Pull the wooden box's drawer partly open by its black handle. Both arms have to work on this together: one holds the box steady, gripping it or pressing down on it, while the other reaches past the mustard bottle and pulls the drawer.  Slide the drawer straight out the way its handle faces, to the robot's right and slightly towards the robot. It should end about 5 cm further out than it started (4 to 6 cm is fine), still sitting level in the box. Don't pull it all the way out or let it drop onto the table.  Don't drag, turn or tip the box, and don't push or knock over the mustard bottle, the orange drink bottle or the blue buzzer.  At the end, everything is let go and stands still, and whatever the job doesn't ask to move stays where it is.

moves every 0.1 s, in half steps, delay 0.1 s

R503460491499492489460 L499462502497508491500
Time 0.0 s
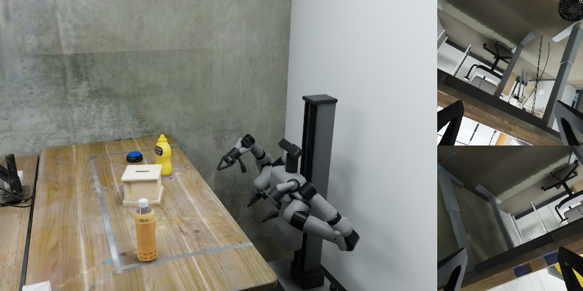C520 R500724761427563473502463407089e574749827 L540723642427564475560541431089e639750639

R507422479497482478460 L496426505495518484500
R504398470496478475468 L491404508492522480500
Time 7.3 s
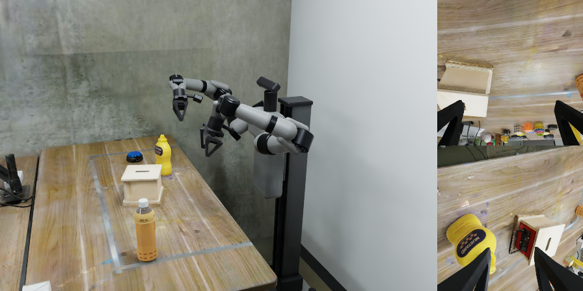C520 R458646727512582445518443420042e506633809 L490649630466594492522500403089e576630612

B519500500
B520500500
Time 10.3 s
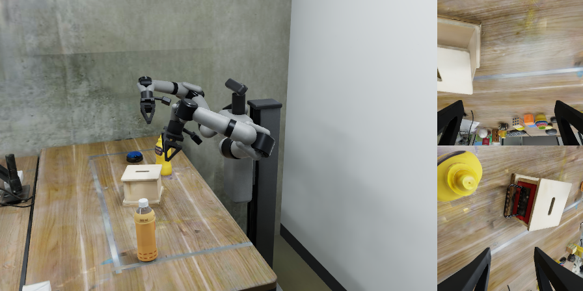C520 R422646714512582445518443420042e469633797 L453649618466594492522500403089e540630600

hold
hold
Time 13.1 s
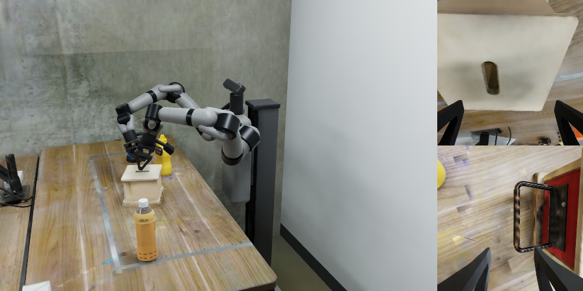C520 R416683688536592482504479402042e447621762 L425671648471596499505501400089e510616610

R493508489 L484500510
R495508490503502497500 L486500510
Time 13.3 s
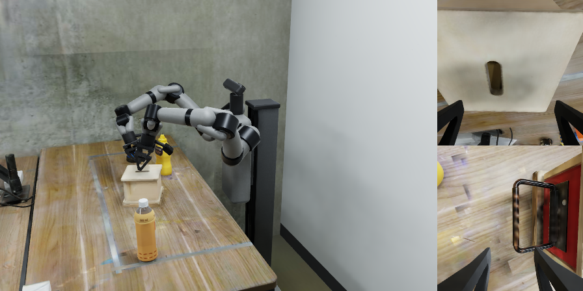C520 R415684687537592483503481402042e447622761 L424672649471596499505500400089e509616610

R494508492503502497500 L486500510501502503500
R494508494 L487500508
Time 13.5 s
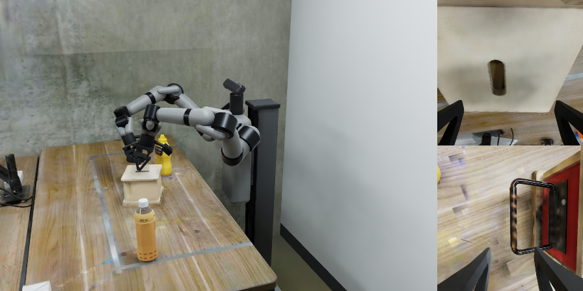C520 R415686686538591484503482402042e446622759 L423672650471596499504501400089e508616611

R497502497 L491498503
R496498499 L495496503
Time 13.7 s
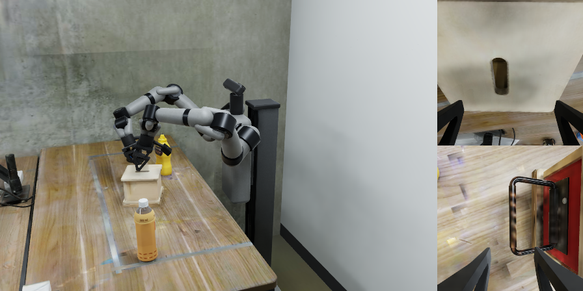C520 R415687685538591485503483402042e446622758 L422673650471596500504501400089e507616611

R496496501 L496492501
R496496501 L496492501
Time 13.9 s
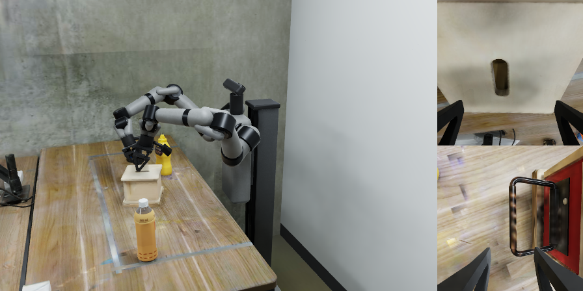C520 R415687685538591485503483402042e446623758 L422673650471596500503501400089e507616611

R496496501 L496492501
R496496499 L496492501
R496496499 L496494501
R496496501 L496494499
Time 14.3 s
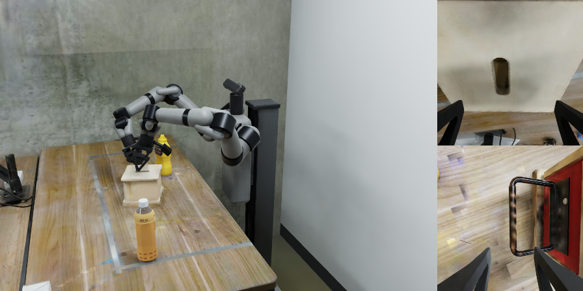C520 R415687685538591485503483402042e446623758 L422673651471596500503501400089e507616611

R496496499 L498496499
hold
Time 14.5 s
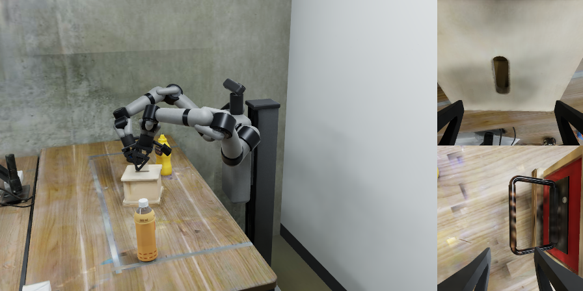C520 R415687685538591485502483402042e446623758 L421673650471596500503501400089e507616611

hold
hold
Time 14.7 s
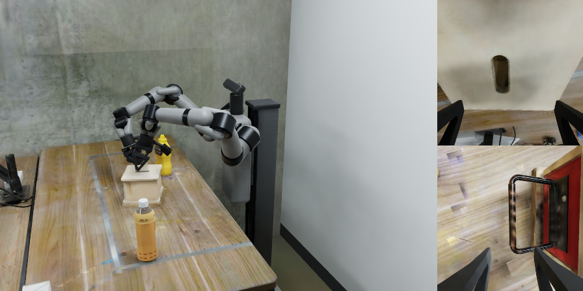C520 R414686685538591485502482402042e446623758 L421673650470596500503501400089e507617611

hold
R509514497 L501512503
R516528495500498500500 L503526505
R518526496 L507526504
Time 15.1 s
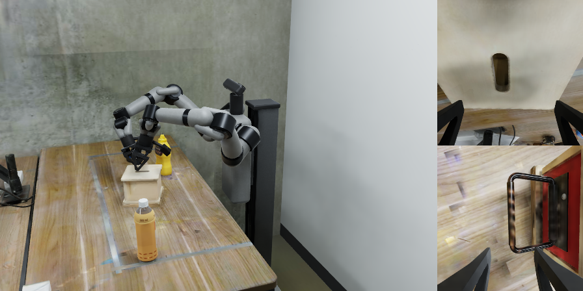C520 R415688685538591484501482402042e445623758 L421674651469595499504501400089e507617611

R516520495 L506522500
R515516494 L502516501
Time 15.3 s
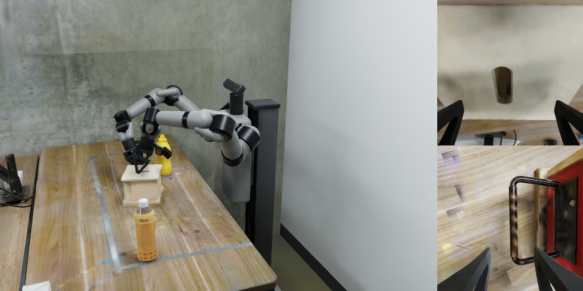C520 R416691685538591485502483402042e445624758 L421676651470595499503500400089e507618611

R516516497 L504518501500498500500
R511516499 L506516502
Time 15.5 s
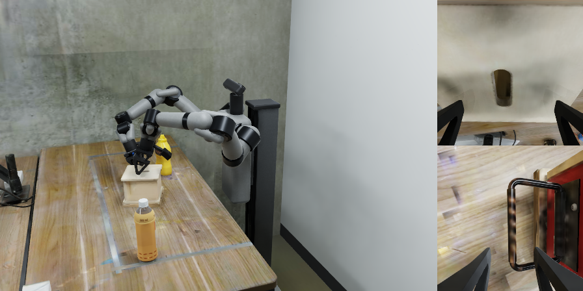C520 R417693684538591485502483402042e445624758 L421678651470595499504501400089e507619610

R509512497 L504514499
R509510497 L505512497
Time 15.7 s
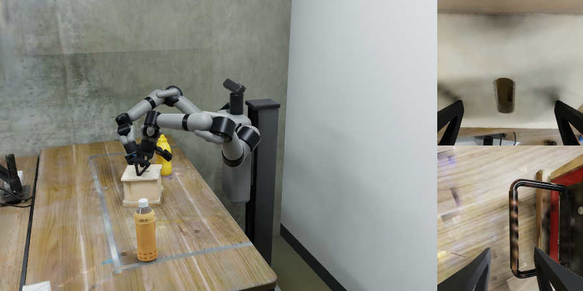C520 R418695684538591485502483401042e445625758 L422679652470595499504501400089e507620610

R509510497 L507516498
R509510497 L507518498
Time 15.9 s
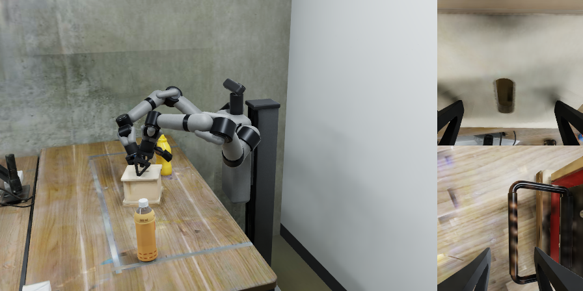C520 R418696684538591485502483401042e445626758 L422679652468595499504501400089e507620610

R507506498 L507516498
R504500499 L507514498
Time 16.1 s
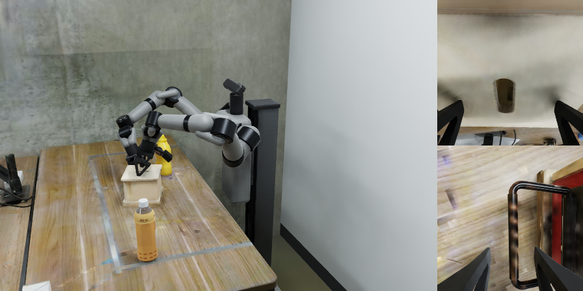C520 R419697684538591485502483401042e445626758 L422679652468595499504501400089e508621609

R503498499 L507514498
R503498499 L507514498
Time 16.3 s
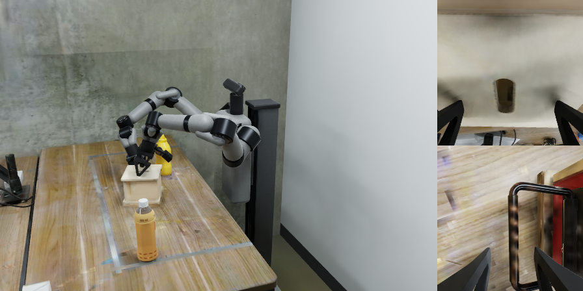C520 R419697684538591485502483402042e445626758 L422679652468595499504501400089e508621609

R503498499 L506514500
R503496499 L507514498
R503496499 L507514498
L506516500
L506514500
L507514498
R500498500500498500460 L507514498
R500498500500498500460 L507514498
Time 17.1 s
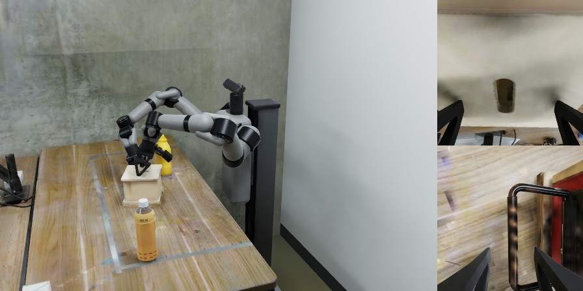C520 R419697683538591485502483402035e445626758 L422679652467595499504501400089e508621609

R500498500502500501473 L507514498
R502498501502500501493 L507514498
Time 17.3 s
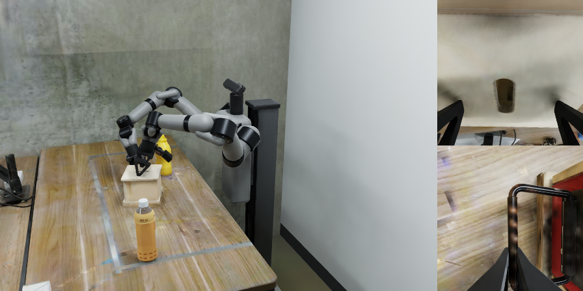C520 R420697683538591485503483402007e445626758 L422679652467595499504501400089e508621609

R500498500500500500495 L506514500
R500500500500500500495 L506514500
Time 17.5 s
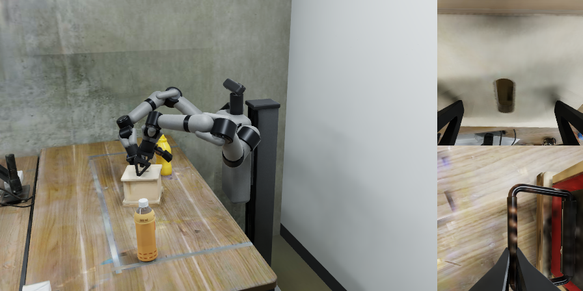C520 R420697683538591485503483402006e445626759 L422679652467595499504501400089e508621609

R500498500500500500495 L507514498
R499498510 L507514498
R499498521 L507514498
R497498535 L507514498
R498496537 L507514498
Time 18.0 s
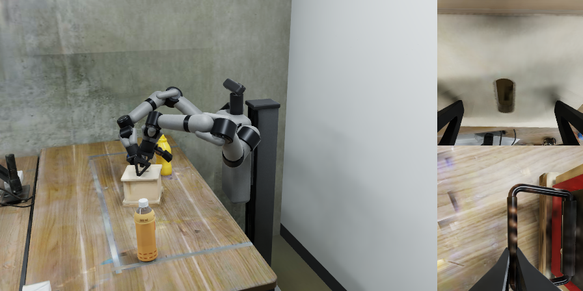C520 R420697685538591485503482402006e445626760 L422679652467595499504501400089e508621609

R498496533 L507514498
R498496527 L507514498
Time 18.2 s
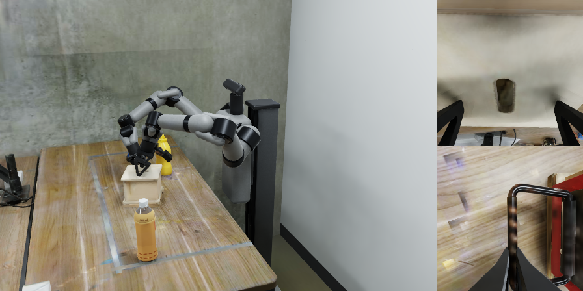C520 R420697688538591484502482402006e446627763 L422679652467595499504501400089e508621609

R496496524 L507514498
R497496522 L507514498
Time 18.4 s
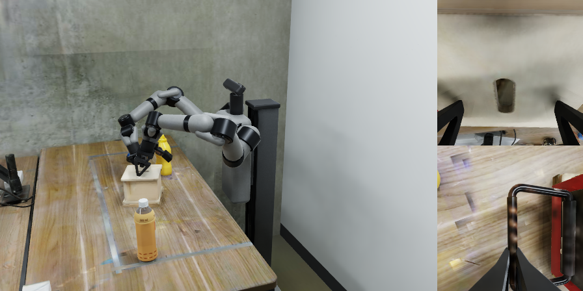C520 R420697690539591484502482402006e446627764 L422679652467595499504501400089e508621609

R497496520 L507514498
R499496516 L509514499
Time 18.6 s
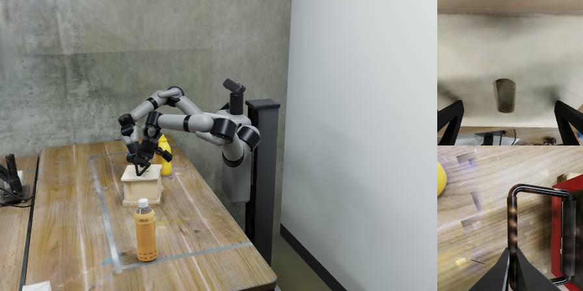C520 R419697692539591484502482402006e447627766 L422679652467595499504501400089e508621609

R497496516e503488503 L507514498
R498496518e503486503 L506516500
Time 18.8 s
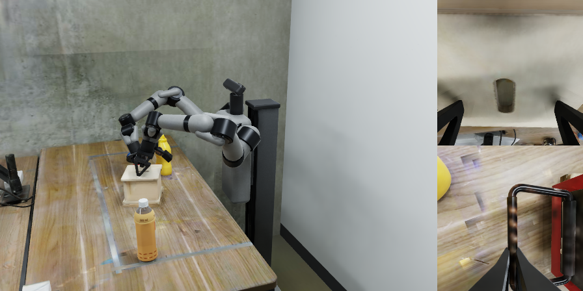C520 R419697693539591484502482402006e447627766 L422679652467595499504501400089e508621609

R497496514 L507514498
R500496506 L507514498
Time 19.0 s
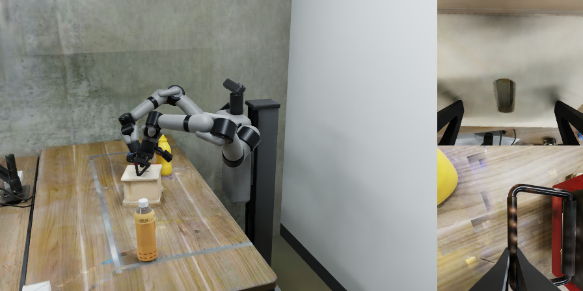C520 R419697695539591485503483402006e447626766 L422679652467595499504501400089e508621609

R499496504 L508514501
R499496504 L508514501
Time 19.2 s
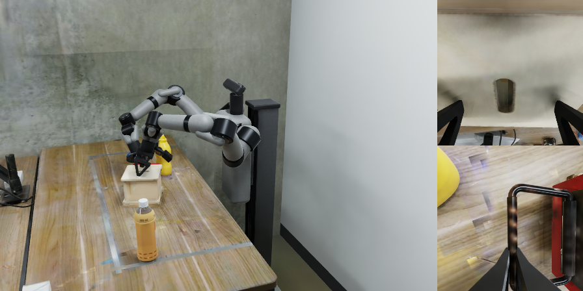C520 R419697695539591485503483402006e447626767 L422679652467595499504501400089e508621609

R499498504 L507514498
R499496504 L507514498
L509514499
L509516499
